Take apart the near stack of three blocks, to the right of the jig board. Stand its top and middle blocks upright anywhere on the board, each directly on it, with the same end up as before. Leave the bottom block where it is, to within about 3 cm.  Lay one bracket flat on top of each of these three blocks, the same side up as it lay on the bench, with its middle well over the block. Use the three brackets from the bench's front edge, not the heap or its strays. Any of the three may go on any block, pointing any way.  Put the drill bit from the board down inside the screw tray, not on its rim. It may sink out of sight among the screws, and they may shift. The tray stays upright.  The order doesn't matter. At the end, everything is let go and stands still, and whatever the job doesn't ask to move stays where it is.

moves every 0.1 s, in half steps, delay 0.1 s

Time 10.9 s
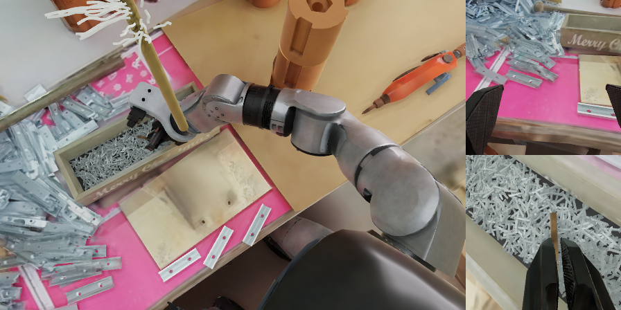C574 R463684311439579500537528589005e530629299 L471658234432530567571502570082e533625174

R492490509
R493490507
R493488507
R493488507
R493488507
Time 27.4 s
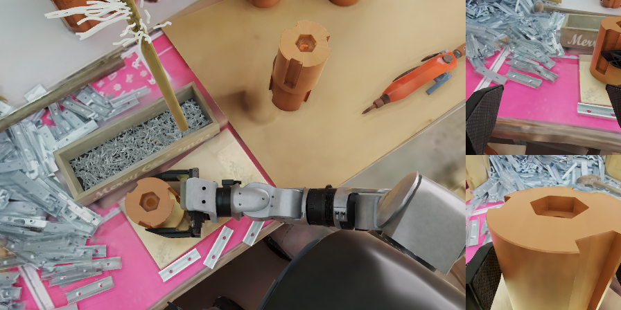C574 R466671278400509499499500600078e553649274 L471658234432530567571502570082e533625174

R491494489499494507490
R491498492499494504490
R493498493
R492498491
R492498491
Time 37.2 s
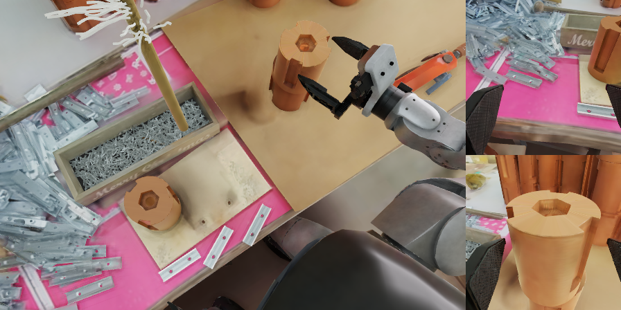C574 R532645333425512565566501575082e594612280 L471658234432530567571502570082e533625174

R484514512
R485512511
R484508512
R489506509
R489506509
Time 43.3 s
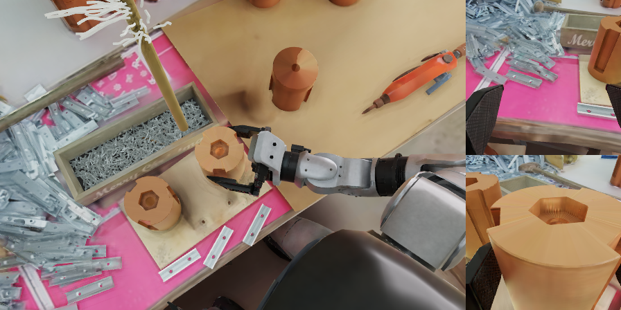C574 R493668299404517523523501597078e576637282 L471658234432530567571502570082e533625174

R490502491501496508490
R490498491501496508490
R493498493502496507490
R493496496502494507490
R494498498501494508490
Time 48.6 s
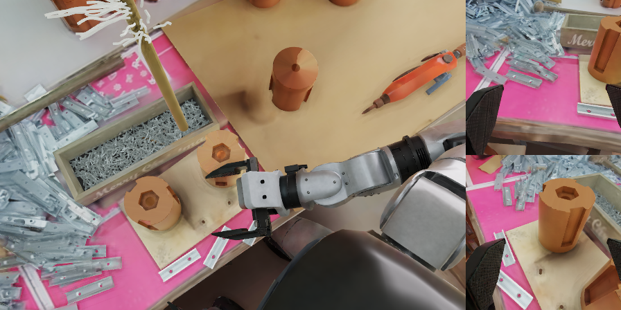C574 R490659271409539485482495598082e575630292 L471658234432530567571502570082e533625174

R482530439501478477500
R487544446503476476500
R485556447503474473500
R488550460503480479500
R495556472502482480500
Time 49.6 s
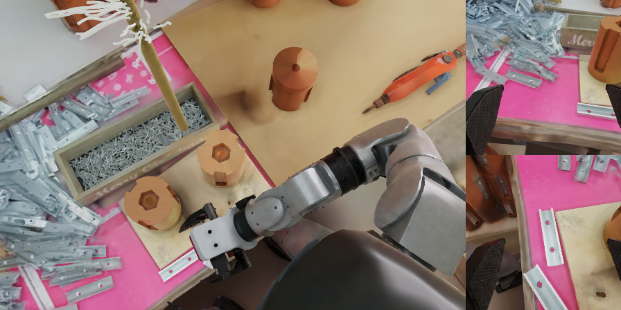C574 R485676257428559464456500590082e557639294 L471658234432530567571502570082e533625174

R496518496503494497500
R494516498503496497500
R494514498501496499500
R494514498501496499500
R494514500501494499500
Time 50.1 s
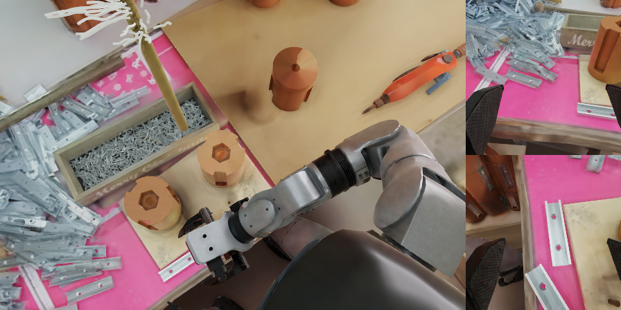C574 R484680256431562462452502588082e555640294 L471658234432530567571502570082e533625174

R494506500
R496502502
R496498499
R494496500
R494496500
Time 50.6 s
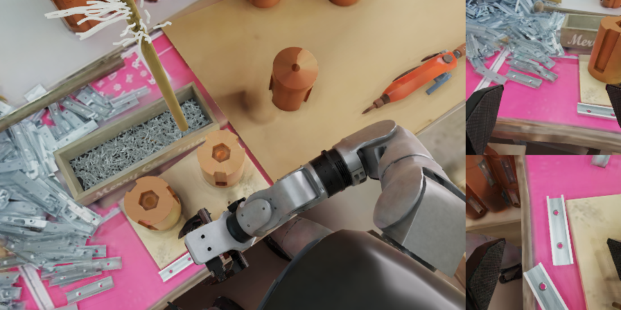C574 R484682255433562460451502587082e554640294 L471658234432530567571502570082e533625174

R496496502
R496496502
R496496502
R496496502
R496496502
R496496502
R497496500
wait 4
R489506498500500500460
R480512496500500500460
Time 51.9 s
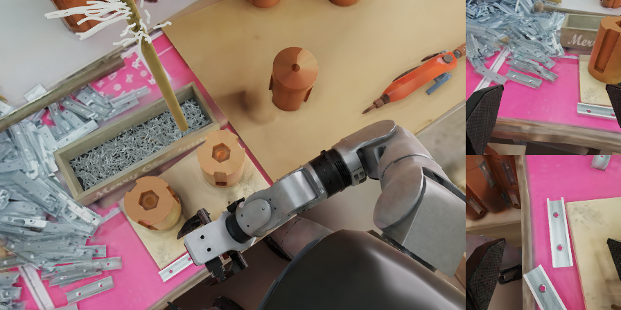C574 R483681255432562460450501587068e553640293 L471658234432530567571502570082e533625174

R483516498501502499469
R489518498501500499488
R491518498
R490516496
R493514496
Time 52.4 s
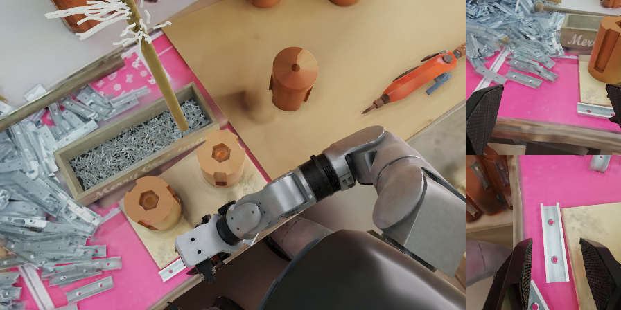C574 R480684255432562461451501587037e550641292 L471658234432530567571502570082e533625174

R496516499
R499518499
R499514499
R500508497
R501504499
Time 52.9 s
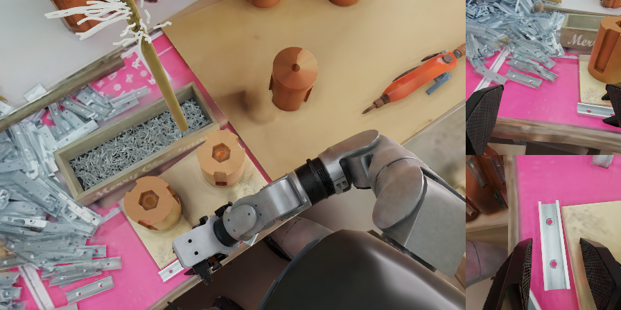C574 R479687255432562461451500587037e549642291 L471658234432530567571502570082e533625174

hold
hold
hold
hold
hold
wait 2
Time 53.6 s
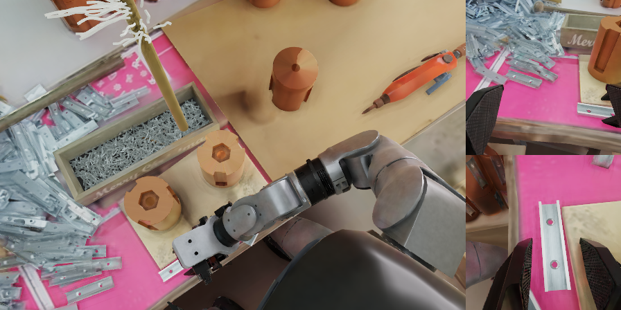C574 R479687255432562461451500587037e549642291 L471658234432530567571502570082e533625174

R501502499499500499471
R501502499499500499471
R503502500499500499484
R503502500500500500489
R501502499500500500489
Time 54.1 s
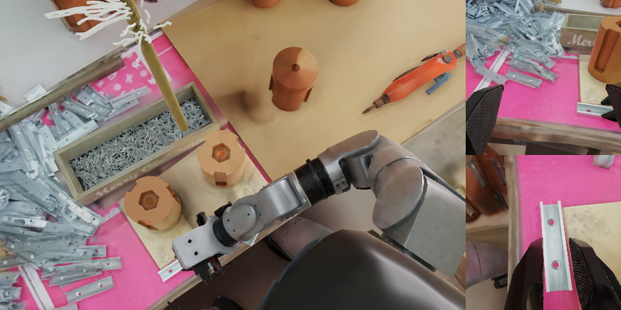C574 R479687254432562461450501587020e549642291 L471658234432530567571502570082e533625174

R501502499500500500489
hold
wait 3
R499482499
R494462498
R497424503
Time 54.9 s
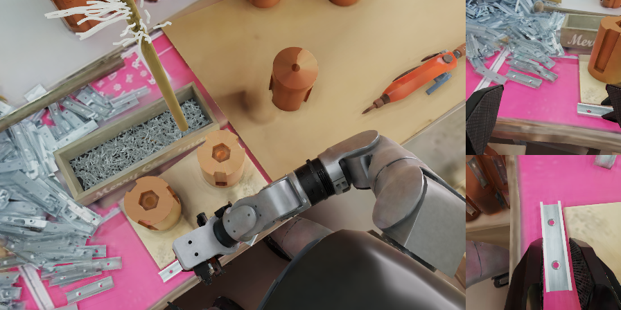C574 R479685254433563461450500586020e549641292 L471658234432530567571502570082e533625174

R500398516497502500490
R507384525
R510380531496502502490
R495394551
R477408568
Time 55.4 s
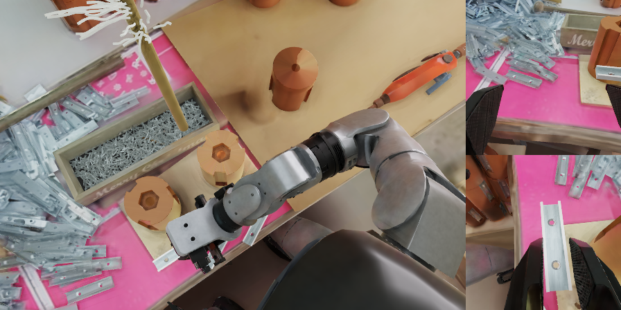C574 R479661263432563462451500587019e547635299 L471658234432530567571502570082e533625174

R460440572497502500490
R459466565
R462482555
R466484550499504504490
R471494541500504506490
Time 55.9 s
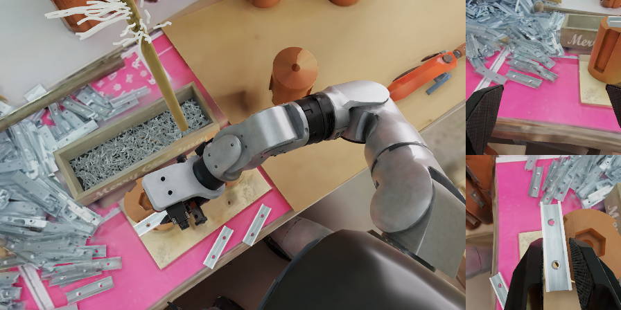C574 R472656273433563461451503587019e544629304 L471658234432530567571502570082e533625174

R476502533502504504490
R480504525
R481502521
R483498517500502506490
R485498514500502506490
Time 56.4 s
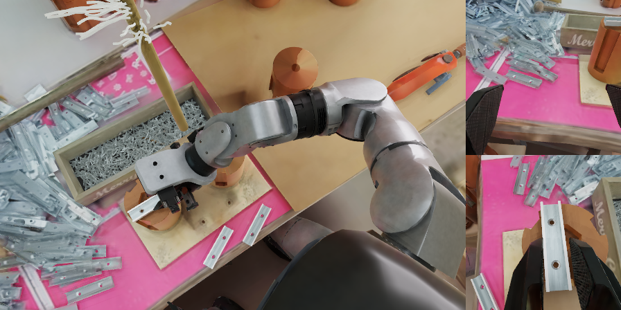C574 R470660277433564462452503588019e543628304 L471658234432530567571502570082e533625174

R486500509502502507490
R491504508
R493502507
R495500509
R498502509
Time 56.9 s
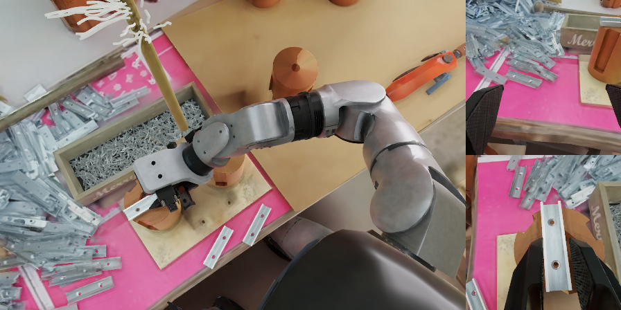C574 R469660277431561461452501588019e543629304 L471658234432530567571502570082e533625174

R498502509
R498500509
R499500510
R501500508
R501500508
R501500508
R501500508
R501500508
R499500507
R499500507
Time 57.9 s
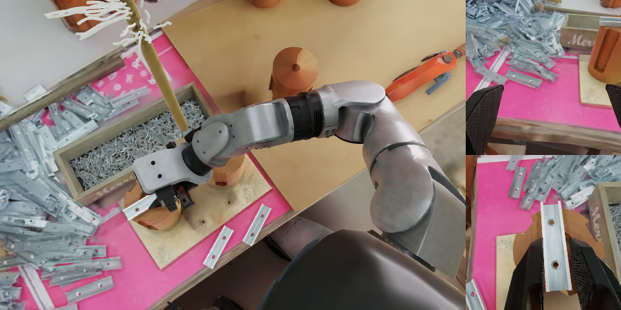C574 R468660278431561462452501588019e543629304 L471658234432530567571502570082e533625174

R500500506
R499500504
R499500504
R500500506
R499500504
R499500504
R499500504
R500500506
R499500504
R499500504
R499500504
R499500504
R499500504
R499500504500500500517
R500500503500500500518
R499500501500500500512
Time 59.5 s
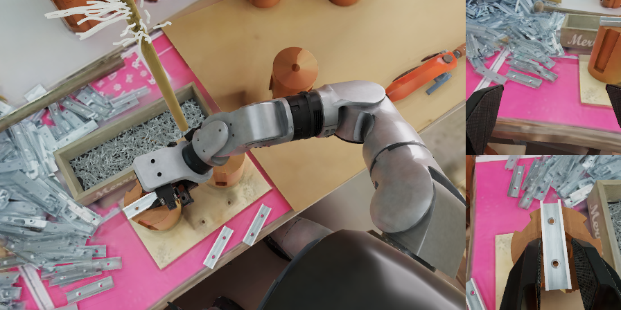C574 R469662279432563463454502589035e543629304 L471658234432530567571502570082e533625174

R497492495
R497492495
R495490493
R495490493
R495490493
R495490493
R505468497
R513448501
R540456488503490500500
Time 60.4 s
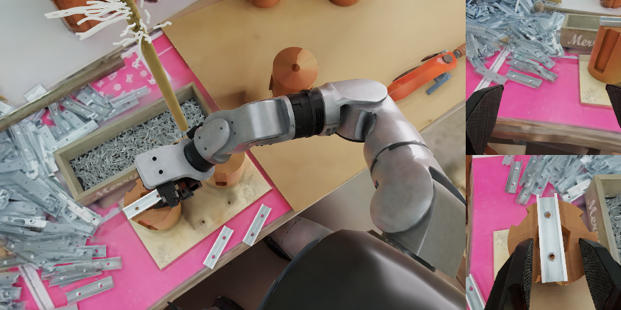C574 R470659280432563463453501588035e545628305 L471658234432530567571502570082e533625174

R559474470507484498500
R570488460510480498500
R571500456511478496500
R570508455511478496500
R571514453511478494500
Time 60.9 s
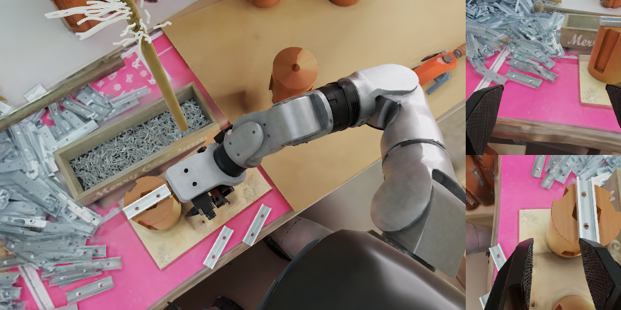C574 R485657274439568460442496582035e553624307 L471658234432530567571502570082e533625174

R552512466508484497500
R543526469510482495500
R543544469514478494500
R548550467515476492500
R534558474515476492500
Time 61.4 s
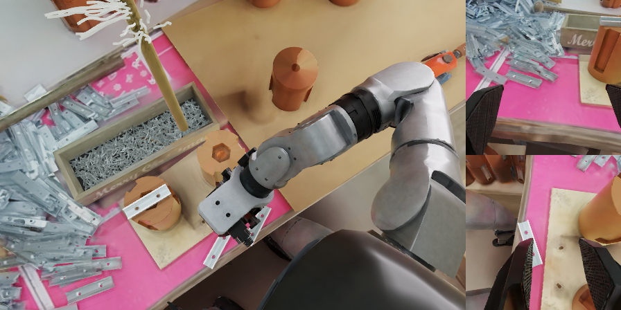C574 R496663267448575459431492572035e556623307 L471658234432530567571502570082e533625174

R519562479514478494500
R508560485511482494500
R506550490510484495500
R505540491505488497500
R502532491504490498500
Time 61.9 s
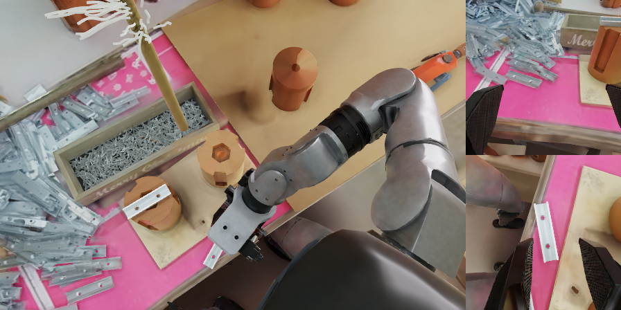C574 R498674264456580459422489562035e554626306 L471658234432530567571502570082e533625174

R501526493504492498500
R500522494504492498500
R500518494501494499500
R498518493501494499500
R498518493501494499500
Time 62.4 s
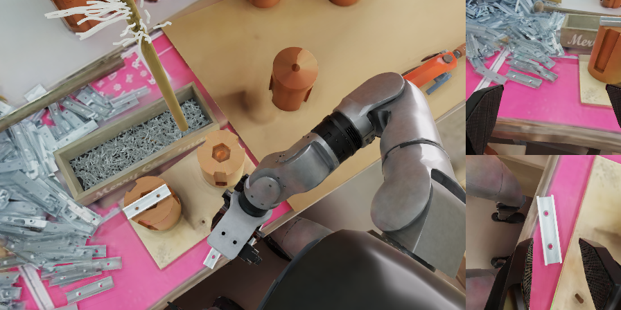C574 R498679264459582460420489559035e552627305 L471658234432530567571502570082e533625174

R498516493501494499500
R500510494
R501504496
R502500494
R501500493
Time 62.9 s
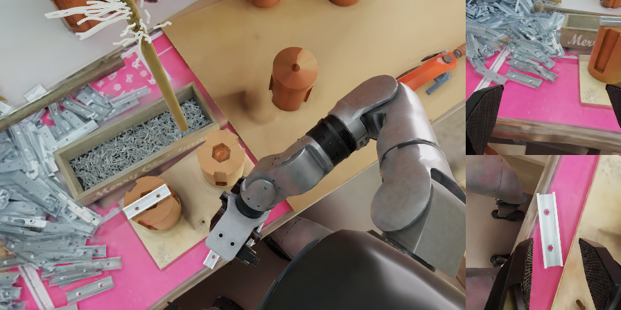C574 R497681264460583460419489557035e551628304 L471658234432530567571502570082e533625174

R502500494
R502500494
R502500494
R502500494
R502500494
R501500496
R501498496
R500498497
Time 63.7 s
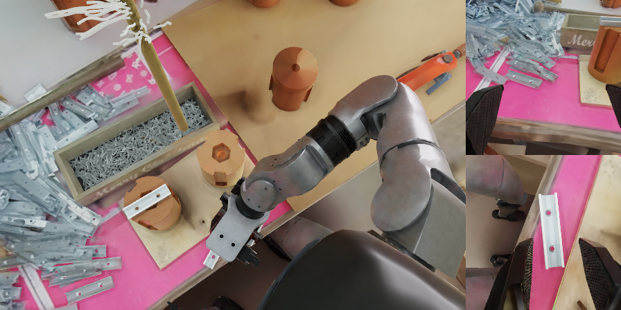C574 R497681264461583460418489557035e550628304 L471658234432530567571502570082e533625174

hold
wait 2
R496510496
R491518492
R493520493
R494518498
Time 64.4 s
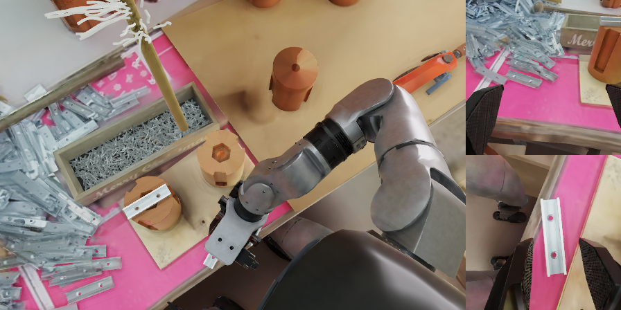C574 R496683262461582459418489556035e549629304 L471658234432530567571502570082e533625174

R496518499501498501500
R496518496
R497514497
R500514497
R501516499
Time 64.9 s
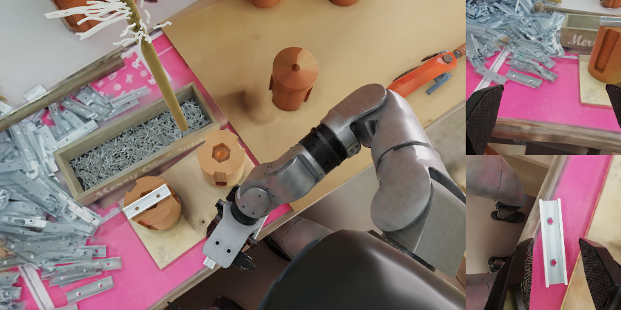C574 R496686262461582459417488555035e548631303 L471658234432530567571502570082e533625174

R501512499
R501508499
R501504499
R503504497
R503502497
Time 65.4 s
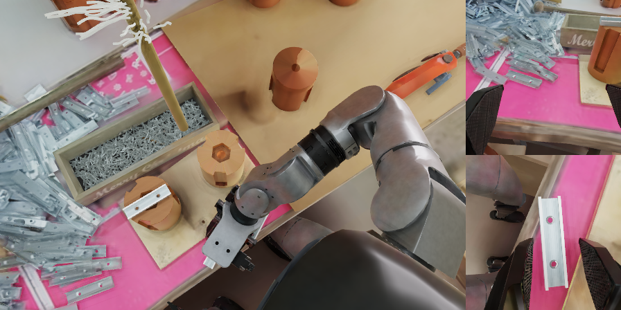C574 R495687262461582459418488555035e548631302 L471658234432530567571502570082e533625174

R503502497
R503502497
R503502497
R503502497
R503502497
R503502497
R503502497
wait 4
R500500500500500500472
R500500500500500500472
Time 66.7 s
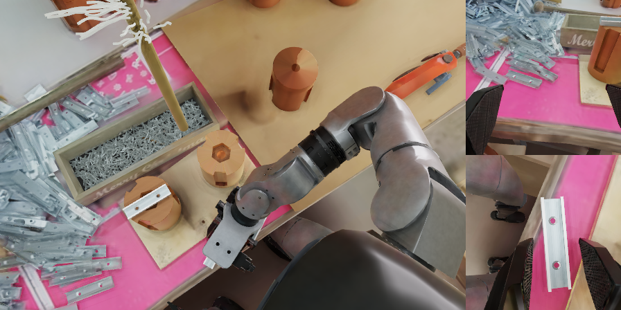C574 R496687261461582459418488555023e548632302 L471658234432530567571502570082e533625174

R500500500500500500485
R500500500500500500489
R500500500500500500489
R500500500500500500489
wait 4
R497478497
R495454493
R487414502499510499490
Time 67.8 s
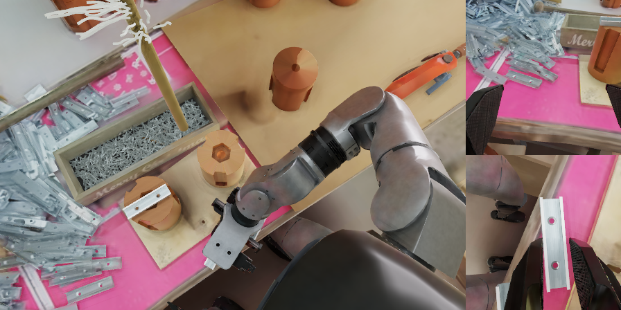C574 R495684261461582459417488555020e548630303 L471658234432530567571502570082e533625174

R484390512497518497490
R487384542496524496490
R493388566496528496490
R500420578496526496490
R505446576496522496490
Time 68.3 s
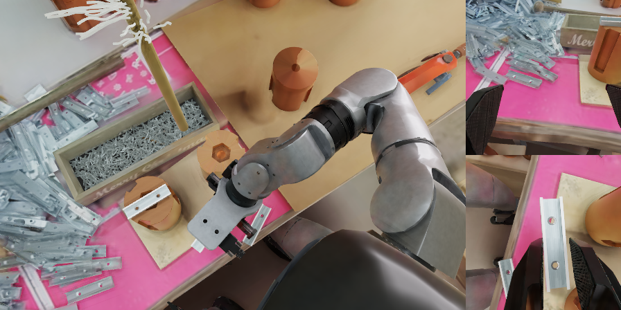C574 R493662270456583465428491568020e548624307 L471658234432530567571502570082e533625174

R505464579496520499490
R500476554494514500490
R501480557496512502490e533460508
R502482564496512502490e533460505
R506484572497516500490
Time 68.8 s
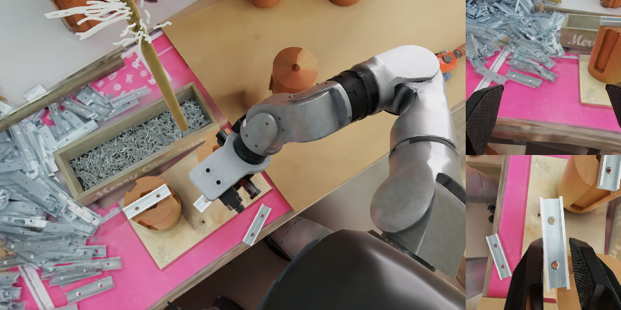C574 R495658285455584469436493576020e556616309 L471658234432530567571502570082e533625174

R502484555496512502490
R499490552500512503490
R499500547500510503490
R498504541500508503490
R498502536503508503490
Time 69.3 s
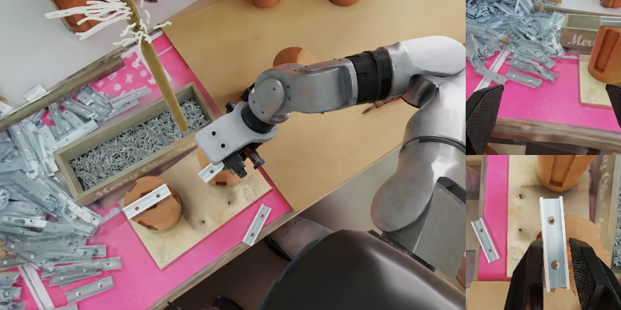C574 R497658294453583469441496580020e561612309 L471658234432530567571502570082e533625174

R499502531503508503490
R499500526501506501490
R497502521
R498506517
R497510513
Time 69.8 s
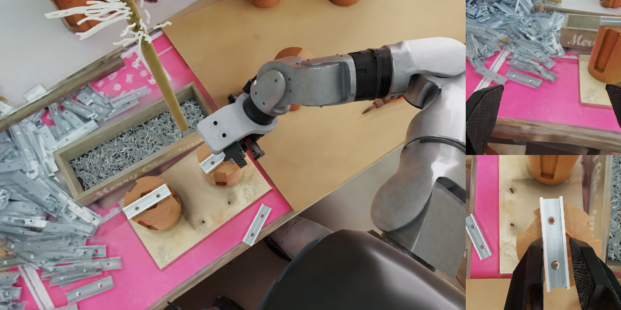C574 R497660297453583470443496582020e561612309 L471658234432530567571502570082e533625174

R496510510
R496504510
R501504511
R502502510
R502502510
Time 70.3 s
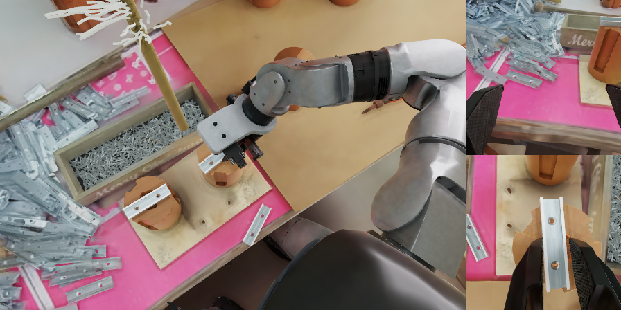C574 R496661297452582470442495581020e561613309 L471658234432530567571502570082e533625174

R502502510
R502502510
R502502510
R502502510
R502502510
R501502508
R502502507
R502502507
R502502507
R503502505501502499517
R503502505501502499517
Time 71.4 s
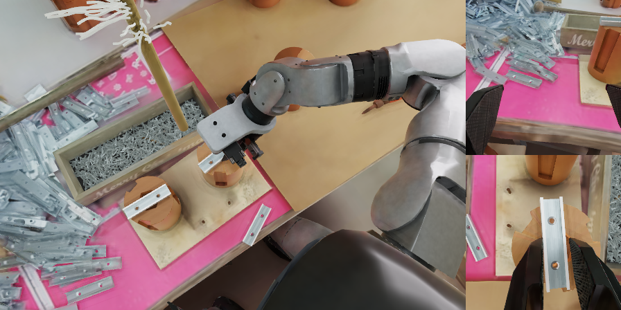C574 R496661297452582470442496581023e561613309 L471658234432530567571502570082e533625174

R502502504501502499512
R496494502
R496494502
R496494502
R496496502
R496494502
R496494502
R503476505
R509458508
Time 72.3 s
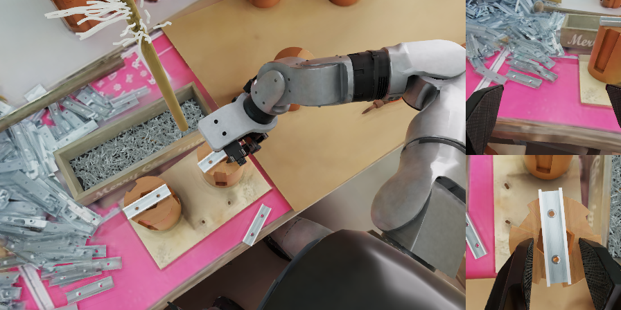C574 R497662298453584472444496583035e563612309 L471658234432530567571502570082e533625174

R526458483501492501500
R541472451500486500500
R536484447499486499500
R530496441500484500500
R532508437499484499500
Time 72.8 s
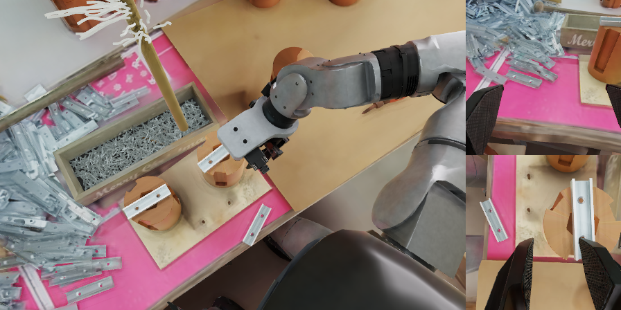C574 R505657292457585470438496579035e567607308 L471658234432530567571502570082e533625174

R540516434500482497500
R532530437500482497500
R526546440500480494500
R522556448502480494500
R518560462504482493500
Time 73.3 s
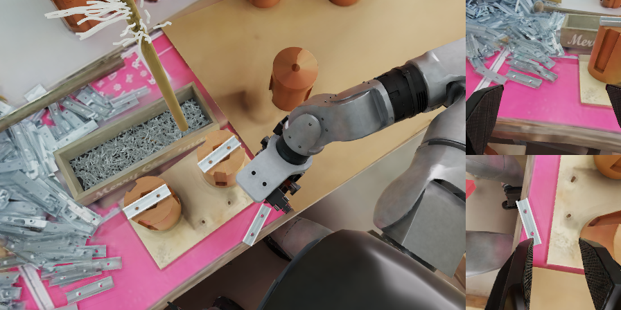C574 R512665279464586465429499570035e568610307 L471658234432530567571502570082e533625174

R511556472502484494500
R506550481502486494500
R506542484502490494500
R503532484500490497500
R504518490500494497500
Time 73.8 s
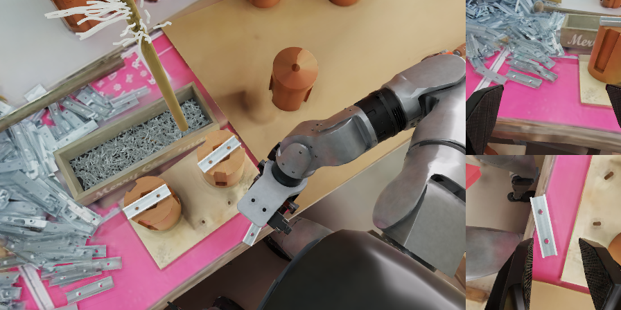C574 R513675275470588464423500564035e565618306 L471658234432530567571502570082e533625174

R502514491500494500500
R499512489500494500500
R499516489500494500500
R499514489499494499500
R499516492499494499500
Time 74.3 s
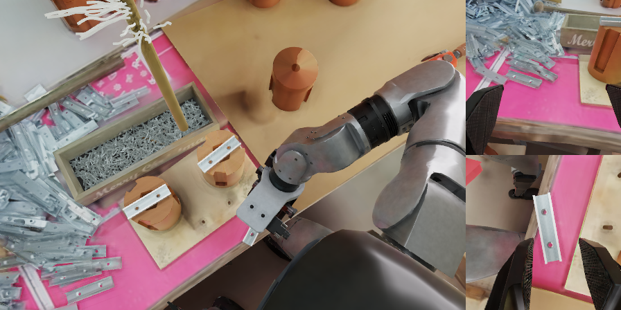C574 R513679274472589464422501563035e564621306 L471658234432530567571502570082e533625174

R498514490497494500500
R501508490
R499502492
R501498490e493494505
R501498493
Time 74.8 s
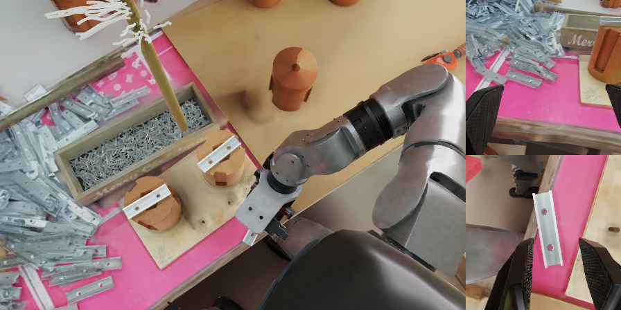C574 R513681274473589464421500561035e563622306 L471658234432530567571502570082e533625174

R504498490
R505498488
R502498491
R502498491
R502498491
R502496491
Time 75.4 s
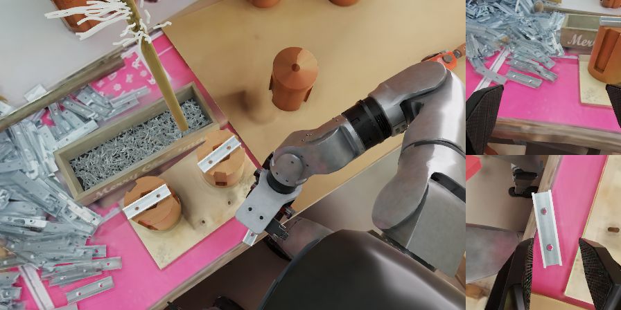C574 R513681274473589464421501561035e562621306 L471658234432530567571502570082e533625174

R502496491
R502496491
R501496493
R501498493
R502498494
R502498494
R501498493
R502498494
R502498494
R501498493
R501498493
R502498494
R501496493
R501496493
R501498493
R500498494
R500498494
R499508492
R498518487
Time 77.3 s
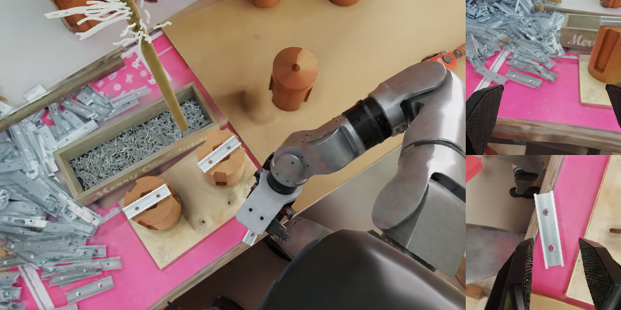C574 R513682274473589463421501561035e562622306 L471658234432530567571502570082e533625174

R496518489
R499518492500496500500
R501516493
R499516492
R498512493
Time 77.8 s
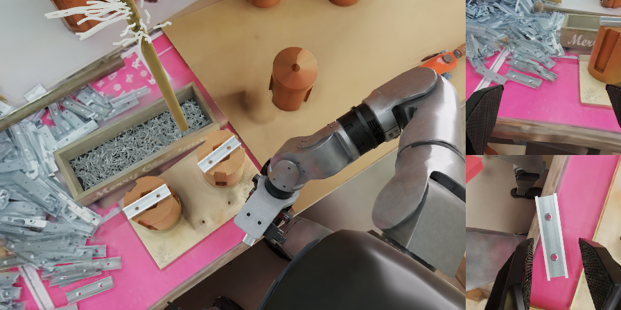C574 R513686272474589462420502560035e561624305 L471658234432530567571502570082e533625174

R498514493
R500514494
R501510493
R502504494
R502500494
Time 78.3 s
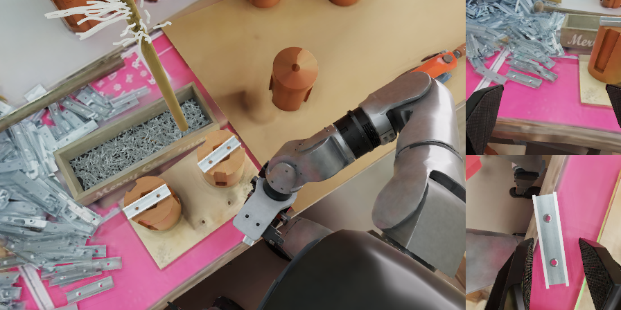C574 R512688272474589463420502560035e560625304 L471658234432530567571502570082e533625174

R502500494
R502500494
R502500494
R502500494
R502500494
R502500494
R502500494
R502500494
R501500496
hold
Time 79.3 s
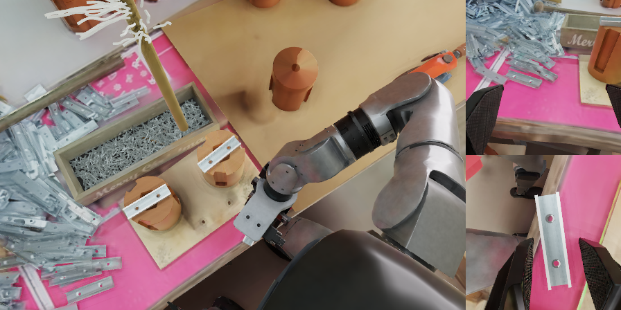C574 R513688272474589462420502560035e560625304 L471658234432530567571502570082e533625174

hold
hold
hold
R500498497500500500472
R500498497500500500472
R499500499500500500485
